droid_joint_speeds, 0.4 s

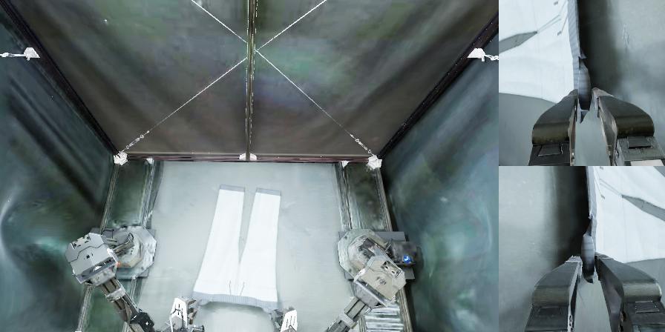R joints 50 26 9 -53 73 70, -211 -89 69, 56 53 -64, 78 -8 62, 10. L joints -57 12 28 48 69 -66, -185 170 77, 48 -53 -70, -78 11 -61, 11. Camera -225 13 1247, 45 -1 -89, 1 -100 2

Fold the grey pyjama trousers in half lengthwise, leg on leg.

[0.04, 0.16, -0.19, 0.01, 0.13, -0.07, 1.00, -0.06, 0.16, -0.12, 0.00, 0.10, -0.01, 1.00]
